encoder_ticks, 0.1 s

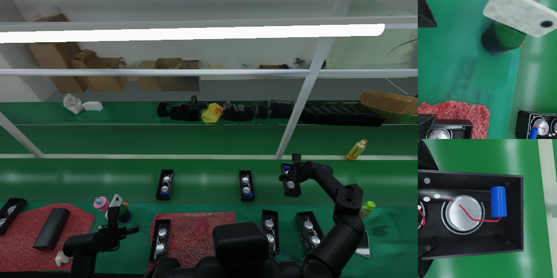R joints 90 -124 -76 -62 -121 49 -24, 574 -452 129, 34 -6 -94, -18 -98 -1, 92. L joints 42 54 60 -120 91 83 21, 287 528 175, 42 5 -91, 11 -99 0, 108. Camera -75 70 1246, 69 0 -73, -3 -100 -3
3074,636,1186,1344,669,2608,1778,92,2522,2661,2732,688,3085,2995,2282,108

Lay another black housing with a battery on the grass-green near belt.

3122,531,1232,1492,784,2581,1959,81,2522,2661,2732,688,3085,2995,2282,108
